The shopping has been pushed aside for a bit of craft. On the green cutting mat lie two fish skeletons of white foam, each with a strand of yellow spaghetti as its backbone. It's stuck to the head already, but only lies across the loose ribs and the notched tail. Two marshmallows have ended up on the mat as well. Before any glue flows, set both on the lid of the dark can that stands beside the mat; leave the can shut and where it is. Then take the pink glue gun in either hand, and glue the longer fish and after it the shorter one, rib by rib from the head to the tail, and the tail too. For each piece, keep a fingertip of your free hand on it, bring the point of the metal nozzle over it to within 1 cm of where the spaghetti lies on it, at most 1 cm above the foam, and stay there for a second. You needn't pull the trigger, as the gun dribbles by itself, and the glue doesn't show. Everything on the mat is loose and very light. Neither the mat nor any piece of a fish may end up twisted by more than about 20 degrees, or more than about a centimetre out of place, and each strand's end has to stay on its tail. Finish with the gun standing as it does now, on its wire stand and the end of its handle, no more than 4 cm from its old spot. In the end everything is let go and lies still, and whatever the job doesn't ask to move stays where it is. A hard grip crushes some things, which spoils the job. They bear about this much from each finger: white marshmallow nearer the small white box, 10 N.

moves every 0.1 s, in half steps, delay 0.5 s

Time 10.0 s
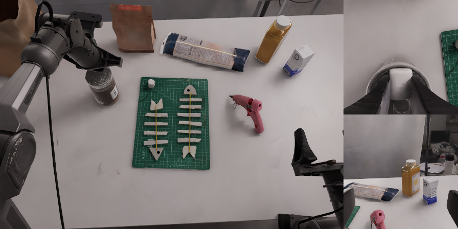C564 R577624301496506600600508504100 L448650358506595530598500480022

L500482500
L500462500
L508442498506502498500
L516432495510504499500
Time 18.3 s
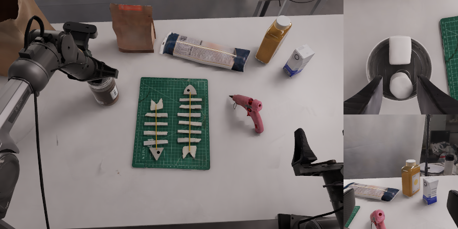C564 R577624301496506600600508504100 L446649351507594533598500480034

R488536541429484484492 L539502420506528498500
R481532545435472474492 L535506440506522498500
R471532554441458473479 L524504469504514498500
R467532560447452475482 L515504489504508500500
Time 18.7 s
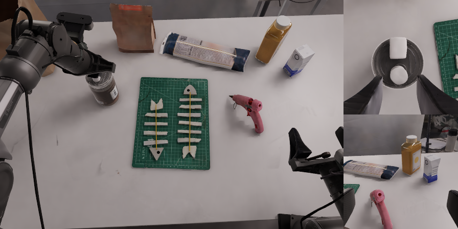C564 R576631304495531595600507503100 L447640348508593536598500478034

R458540570455442479473 L508502498
R454548577461436484480 L508502500
R452560575471440490490 L506502500
R452566567478448497500 L504502500
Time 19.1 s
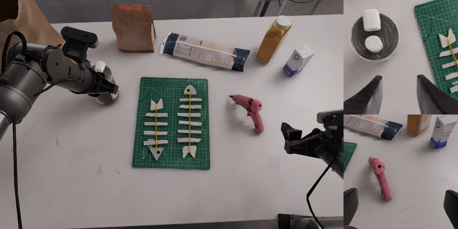C564 R574637311492567574599499512088 L451638336513592537594500466034

R463558546488466499500
R470548532496480502500
R483526519502492502500
R491508514
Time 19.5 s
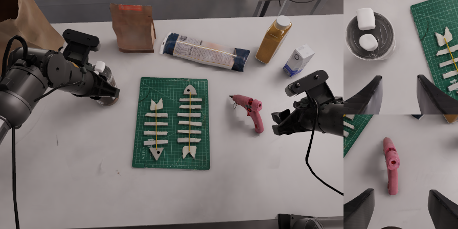C564 R567644323481586548590495544057 L452638336514591538594500465034

R496502508
R496502504
R496504502
R496504502
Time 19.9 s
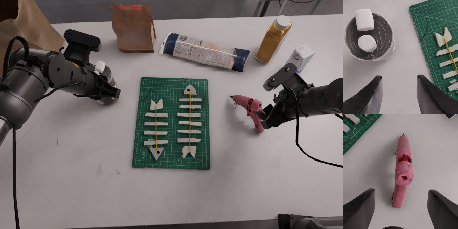C564 R562654329474590536580499560056 L453638336514591538593500464034

hold
hold
hold
hold
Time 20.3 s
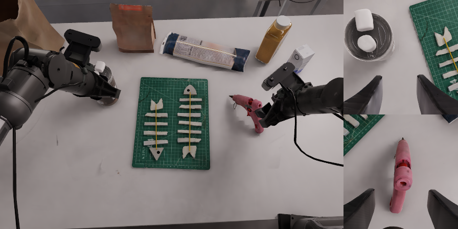C564 R561655331473589537579498561056 L453638336514591538593501464034

R495518510498502500500
R489534517500504500500
R484550527500504500494
R482558531502504500494
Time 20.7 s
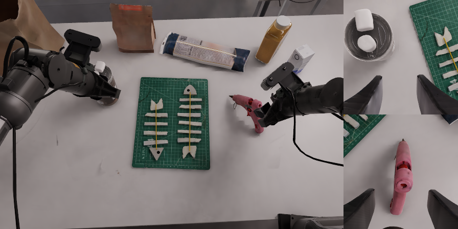C564 R561655331473589537579499561056 L453638336514591538593501464034

R484552527502504500495
R487542521
R491528516
R493520512
R496512506500500500460
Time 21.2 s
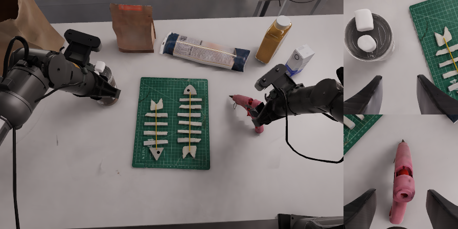C564 R559661334474589537580499560052 L453638336514591538593501464034

R498504504500500500460
R500500502500500500467
R500498502500500500478
R500498502500498500478
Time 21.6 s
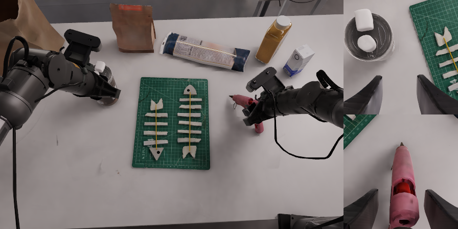C564 R557668337474589538581499558049 L453638336514591538593501464034

R500498502500500500478
hold
hold
hold
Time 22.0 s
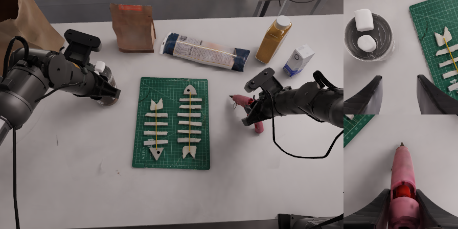C564 R556669338474589538581499558024 L453638336514591538593501464034

hold
R500476500 L516508505498504498500
R500452500 L529514510498506498500
R488432503509480488490 L559528519496514496500
R476420505517462477490 L580538531494522496500
R463428508524448465490 L600548538492532494494
R457440510528442460490 L612554538490538491494
R453452511528440458490 L616558539488542491480
R453458513530438458490 L618560537489546489482
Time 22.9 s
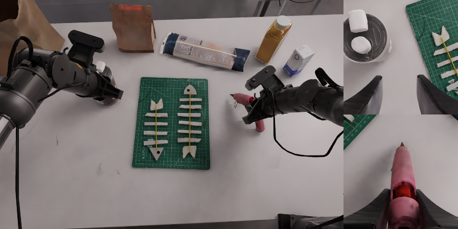C564 R556666338475589537581498559024 L455640336516592537592500461034

R451462513530438458490 L616562531486546491480
R449466515530438458490 L615566525484548491488
R445472517530436458490 L607568518486544493500
R443478519530436458490 L599570514486540493500
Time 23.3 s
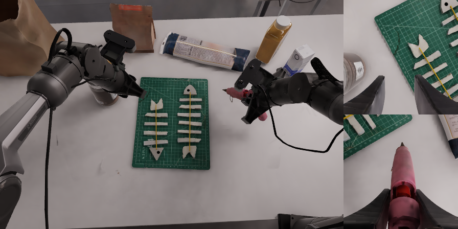C564 R550657339480589540557477579024 L471649342525593529584494446025

R443492517528442462490 L582564507488530493500
R443500517528448468490 L566558502490524495500
R453508515521462479490 L546544497494514498500
R461512514517476487490 L532532496496508498500
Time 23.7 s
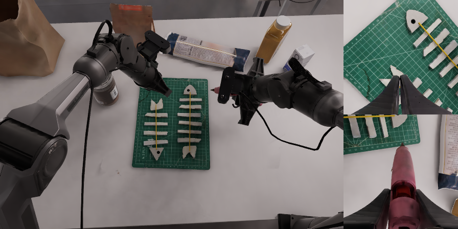C564 R542652341485587547519456588024 L490660349536592515567486427000

R475506511510488497490 L518518495
R486498507508496500490 L510506499
R492492506506498502490 L506500500
R494490504 L506498502
